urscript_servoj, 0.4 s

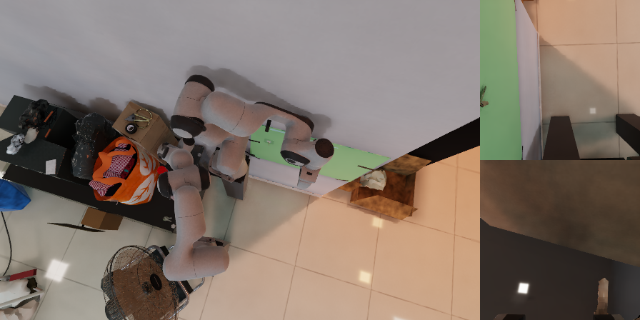R joints 115 73 12 -85 33 156 -52, -392 255 21, -38 -17 -91, -11 98 -14, 38. L joints 1 -39 -1 -159 0 119 45, 326 250 495, -2 1 -100, 0 -100 -1, 78. Camera 139 -104 1561, -9 28 -96, 96 28 0
servoj([2.0051, 1.2716, 0.2088, -1.4856, 0.5700, 2.7149, -0.9058]) # right
rq_move(129) # right
servoj([0.0105, -0.6747, -0.0185, -2.7682, 0.0003, 2.0785, 0.7860]) # left
rq_move(0) # left

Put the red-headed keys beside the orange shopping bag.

servoj([1.9841, 1.2423, 0.1978, -1.5560, 0.5680, 2.7386, -0.9309]) # right
